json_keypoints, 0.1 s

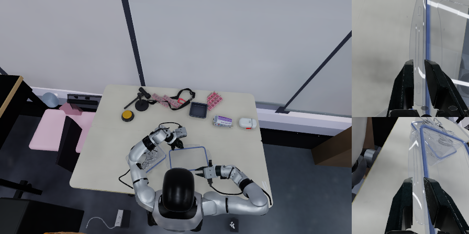R 158 -87 174, 2 86 -51, 94 16 31, 15. L 295 -5 170, -10 -63 -77, -93 -21 29, 14. Camera -98 10 1175, 49 3 -87, 6 -100 1
{"right": {"points": [156.1, -190.8, 234.4, 142.2, -90.2, 168.1, 174.6, -84.6, 178.9]}, "left": {"points": [307.4, 70.8, 262.4, 279.2, -8.3, 175.0, 311.4, -1.2, 165.0]}}

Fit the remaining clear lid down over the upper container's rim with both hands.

{"right": {"points": [168.5, -170.8, 239.5, 156.0, -69.8, 175.1, 174.5, -65.4, 181.5]}, "left": {"points": [300.7, 99.8, 271.9, 288.1, 18.9, 183.7, 306.6, 24.2, 178.4]}}
